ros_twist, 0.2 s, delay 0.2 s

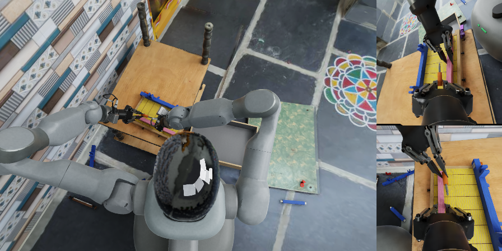R 385 199 398, 18 48 -86, 94 -35 0, 18. L 418 266 440, 35 -58 -73, -81 20 -55, 13. Camera -41 0 1533, 36 2 -93, 9 -100 2

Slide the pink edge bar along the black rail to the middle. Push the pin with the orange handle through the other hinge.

right_twist: {linear: {x: 0.010, y: 0.024, z: 0.001}, angular: {x: 0.00, y: 0.00, z: 0.00}}
right_gripper: {position: 0.000}
left_twist: {linear: {x: 0.000, y: 0.000, z: 0.000}, angular: {x: 0.00, y: 0.00, z: 0.00}}
left_gripper: {position: 0.000}
